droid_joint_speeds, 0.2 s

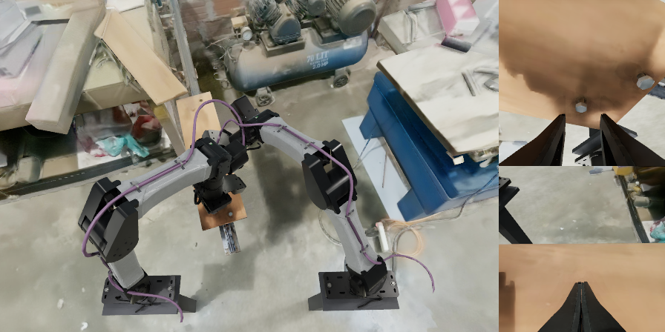R joints 35 136 113 -41 -52 -57, 362 108 834, -23 80 -55, 96 27 -2, 0. L joints -45 105 82 -78 -1 11, 210 105 829, -11 14 -98, -83 -56 1, 30. Camera -90 -15 1625, 47 1 -88, -2 -100 -2

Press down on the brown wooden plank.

[0.01, 0.01, -0.15, 0.19, 0.02, 0.02, 1.00, 0.00, 0.02, -0.07, 0.09, 0.00, 0.00, 0.68]
